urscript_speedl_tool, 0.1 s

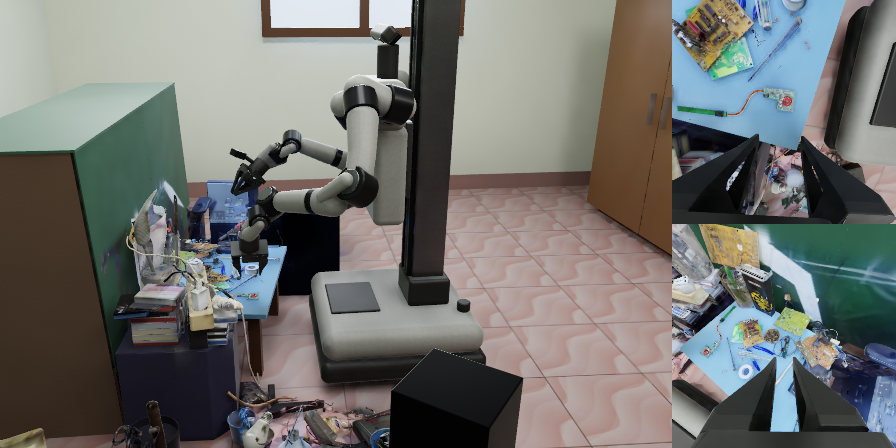R -333 589 1928, -67 62 -42, -53 0 85, 19. L -245 727 1590, -5 96 27, 98 1 17, 50. Base. Camera 830, 0 34 94, 100 0 0

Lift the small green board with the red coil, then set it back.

speedl(in_tool([-0.006, -0.008, -0.002, 0.02, -0.04, -0.04]), a=5) # right
rq_move(199) # right
speedl(in_tool([0.039, 0.007, 0.056, -0.05, -0.14, 0.16]), a=5) # left
rq_move(108) # left
set_base([0.000, 0.000, 0.00])
